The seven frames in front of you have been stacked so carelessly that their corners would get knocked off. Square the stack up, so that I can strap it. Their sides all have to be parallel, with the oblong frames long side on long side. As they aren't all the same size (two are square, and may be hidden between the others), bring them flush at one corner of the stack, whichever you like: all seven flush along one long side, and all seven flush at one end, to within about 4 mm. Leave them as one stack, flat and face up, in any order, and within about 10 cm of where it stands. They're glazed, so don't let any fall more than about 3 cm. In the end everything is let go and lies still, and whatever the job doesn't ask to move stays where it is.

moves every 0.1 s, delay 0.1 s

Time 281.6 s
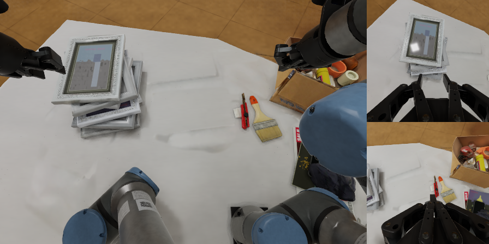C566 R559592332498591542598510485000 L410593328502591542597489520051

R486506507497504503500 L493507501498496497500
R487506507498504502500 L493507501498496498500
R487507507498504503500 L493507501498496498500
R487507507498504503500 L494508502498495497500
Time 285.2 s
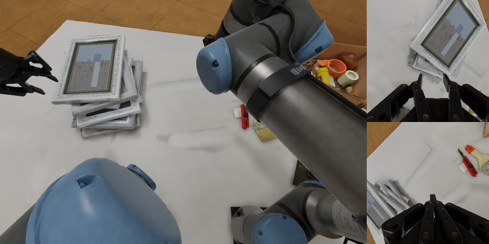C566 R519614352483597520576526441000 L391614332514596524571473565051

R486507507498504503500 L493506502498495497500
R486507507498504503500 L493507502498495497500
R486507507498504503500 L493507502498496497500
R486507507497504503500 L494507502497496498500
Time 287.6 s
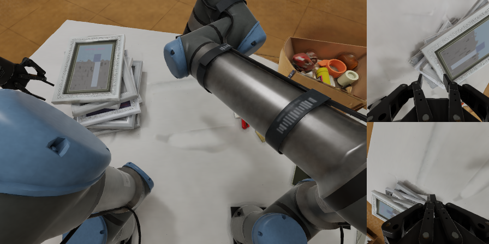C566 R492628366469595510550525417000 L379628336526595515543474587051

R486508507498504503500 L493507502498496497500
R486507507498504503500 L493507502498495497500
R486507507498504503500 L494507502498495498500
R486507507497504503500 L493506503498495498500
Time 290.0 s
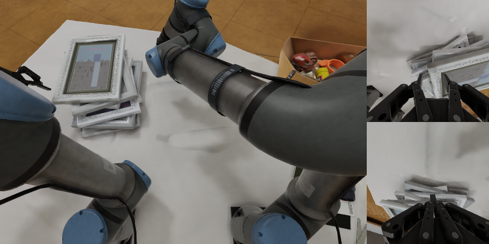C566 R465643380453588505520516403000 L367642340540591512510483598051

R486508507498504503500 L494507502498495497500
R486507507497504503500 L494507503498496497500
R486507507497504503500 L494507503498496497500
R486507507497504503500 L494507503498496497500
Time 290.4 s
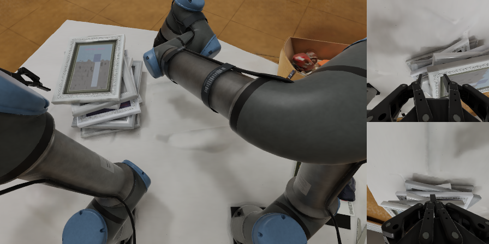C566 R461645382451587505515514402000 L365644341543590512504485599051

R486508506498504503500 L494507502498495497500
R489506505498503502500 L495506502498496498500
R489506505498503502500 L495506502498496498500
R488506506498503502500 L494506503498496498500
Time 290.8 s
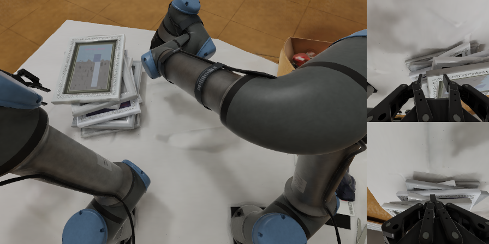C566 R457648384448585505510511401000 L364646342545589512499488599051

R486508507498504503500 L494508503498495497500
R486507507497504503500 L493508503498495497500
R486508507497504503500 L494508503498495497500
R486507507497504503500 L493508503497495497500
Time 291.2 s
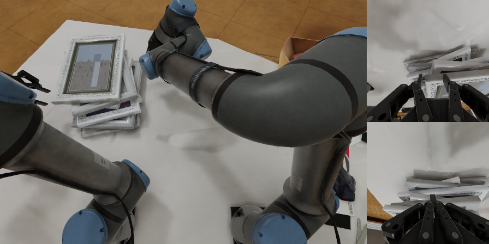C566 R452650387446584505505509400000 L362649343547587512493490599051

R488507505498504502500 L495507503498495497500
R490506505498503502500 L495507503498496497500
R490506504499503502500 L496506503498496497500
R490505505498503502500 L495507504498496497500
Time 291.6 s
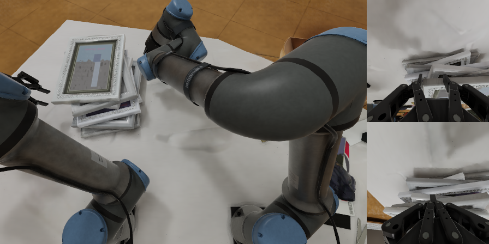C566 R448652389444582505500506400000 L360652344550586512487493599051

R491505504498503502500 L496506503498496498500
R492505504 L496506503499496498500
R493504504499502502500 L496505503499497498500
R493503504 L496505503499497498500
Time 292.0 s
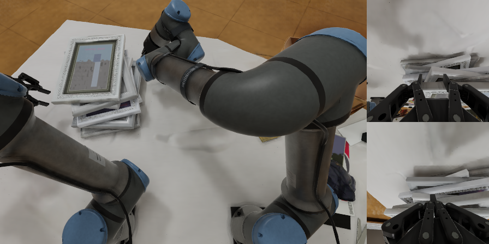C566 R445654390442581505497504400000 L359654345552585513482496598051

R493504503499502501500 L497504502498498499500
R494503502 L498503502499498499500
R495503502499502501500 L498502502499498499500
R496502502 L500502502
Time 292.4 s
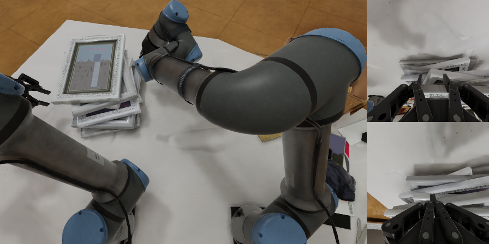C566 R443655391441581506495503400000 L358655346553584513480498598051

R496503502 L500502501
R496503502499501501500 L500502502500499499500
R496503502 L500502502
R496502501 L500502502
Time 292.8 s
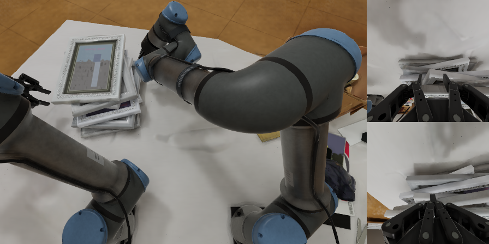C566 R442656392440580506493502400000 L358656347553584513478498598051

R497501501 L500501501499499500500
R497501501499501501500
R497502502 L500501501
R497502502 L500501502500499499500
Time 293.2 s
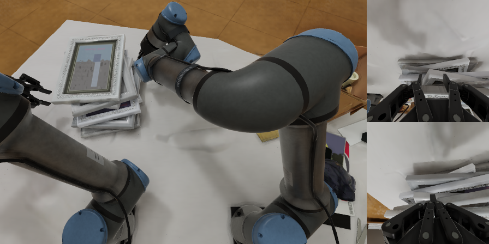C566 R441656392440580506492501400000 L358656347553583513477499597051

R498502502 L500501502
R498502501
R497502501500501500500 L500501500
R497502501 L500501501499499500500
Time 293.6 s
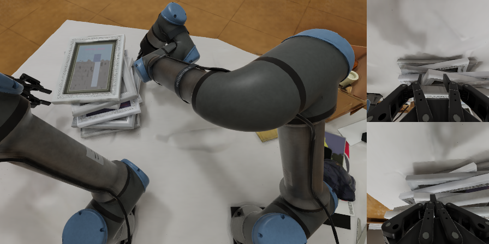C566 R440657393440579506492501400000 L358656347554583514477499597051

R497502501499501501500
R497502502 L501501501499499499500
R498501501
hold
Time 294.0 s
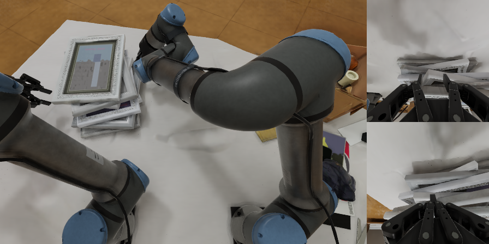C566 R439657393439579506491500400000 L358656348554583514476500597051

hold
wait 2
R499505500 L501505502
R496509500 L503509503
R494514499 L506514503
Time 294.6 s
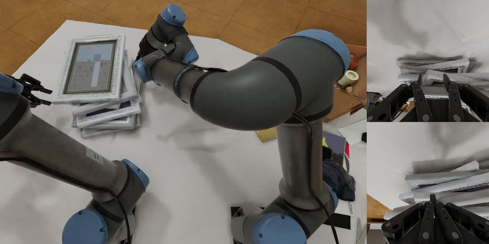C566 R439658393439579506491500400000 L358657348554583514476500597051

R493515498 L507515503
R494511498 L505512502
R495510498 L504510502
R495510498 L504510502
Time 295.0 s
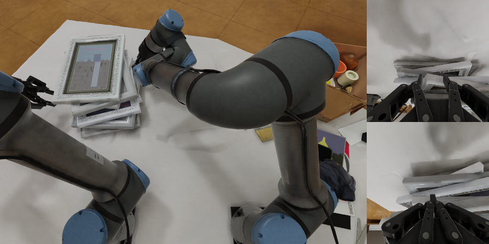C566 R437662393439579506490500400000 L360662349554583514476500597051

R494508499 L506508503
R494504499 L507504504
R493500502 L509500503500498500500
R493500504500498500500 L509499503
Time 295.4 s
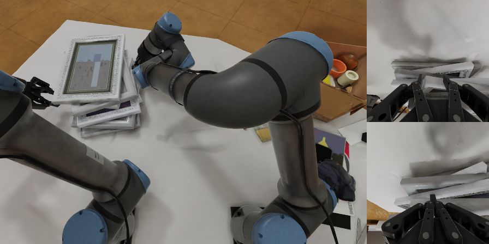C566 R435664393439579506490500400000 L362664350554583514475500597051

R495500507500496500500 L509498500500496500500
R496500508500494500500 L508499498500495500500
R498500510500494500500 L509499496500493500500
R496500511500493500500 L508499496500493500500
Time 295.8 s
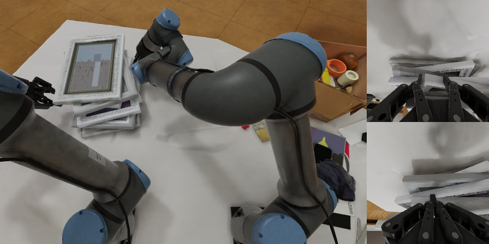C566 R434664396439579503495500400000 L364664350553583517470500595051

R496501513500492500500 L510499495500493500500
R496501514500492500500 L512499495500492500500
R495501514500491500500 L513499495500492500500
R495500514500491500500 L513499495500491499500
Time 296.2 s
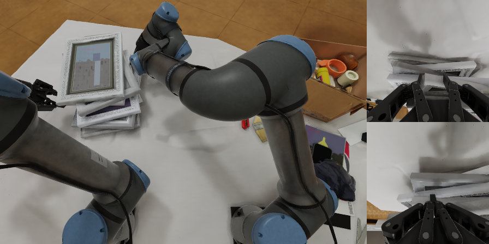C566 R433664401439579497505500400000 L368664349551583522461500592051

R496500509500494500500 L508500497500494499500
R496500508500494500500 L509500497500494500500
R496501509500494500500 L509500498500494500500
R495500510500494500500 L510499497500494500500
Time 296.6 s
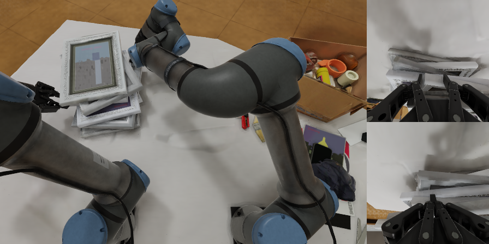C566 R431663404439579492513500401000 L371664347549583526453500589051

R496501508499495500500 L509499498500495499500
R496500507499494500500 L509499498500495500500
R495501509500493500500 L510499498500494500500
R496501505500496500500 L507500498500496500500
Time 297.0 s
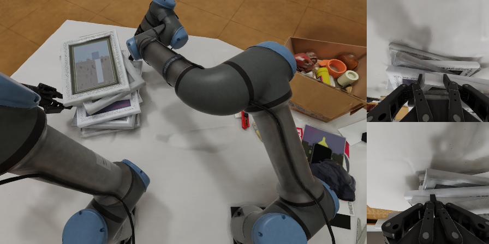C566 R430663408440579487521500402000 L374663347547583529447500585051

R496501505500497500500 L507500498500496499500
R497500504500496500500 L507500499500496499500
R496501506500495500500 L508499498500495500500
R496501505500496500500 L507499499500496500500
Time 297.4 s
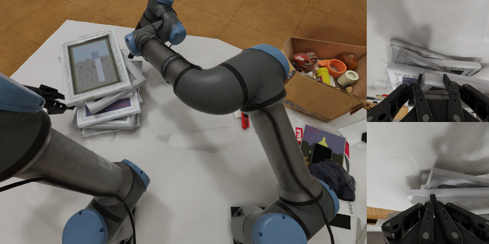C566 R429663410441579484526500403000 L376663346546583532443500582051

R497501503 L506500499
R497500502500497500500 L505500500500498499500
R497501502499497500500 L506500499500498500500
R496501504499496501500 L507500499500497500500
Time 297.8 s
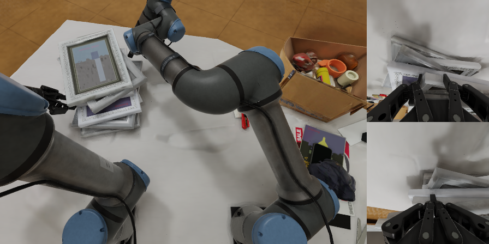C566 R429663412442579482529500404000 L378663346545583533440500580051

R496501503 L506500499
R497501503500497500500 L506500500500498499500
R498501501 L505500500
R498501501 L505500500501498500500
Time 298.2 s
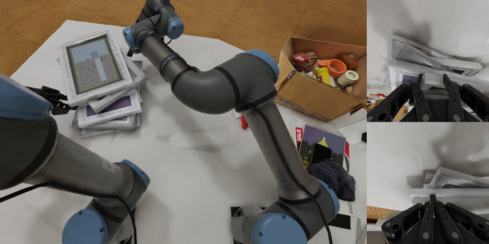C566 R428663413442579480532500405000 L379663346544583535437500578051

R497501501500498500500 L504500500
R497501502 L505500500500498500500
R497501501 L504500500
R497501501500498500500 L505500500500498499500
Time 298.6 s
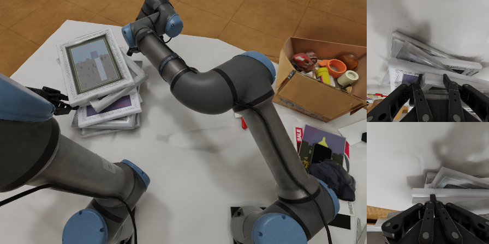C566 R427663414443579479534500406000 L380663346542583536436500577051

R497501501 L505500499
R497501501 L505499500
R498501500499498500500 L504499499500499500500
R497501501 L504500500500498500500
